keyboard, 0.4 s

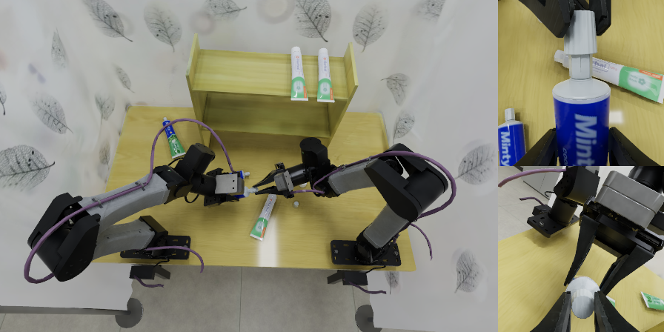R 37 770 326, -94 15 -29, -33 -49 81, 15. L -31 810 328, 72 69 6, -1 10 -100, 34. Camera 924, 1 89 46, 100 -1 0

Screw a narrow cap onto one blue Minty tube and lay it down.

R> a5 f4 x6 L> x20
